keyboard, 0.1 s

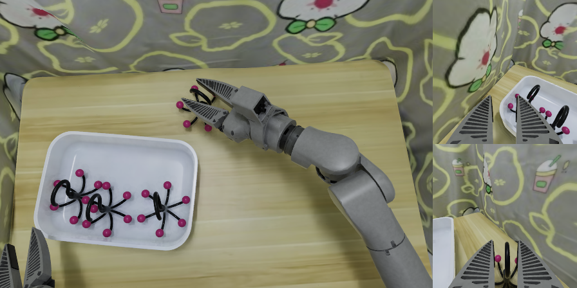R -48 650 269, -76 39 53, 57 0 82, 47. L -374 624 -52, -42 51 75, 84 -9 53, 50. Camera 777, 0 97 23, 100 0 0

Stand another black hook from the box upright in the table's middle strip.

R> d2 r12 s2 z2
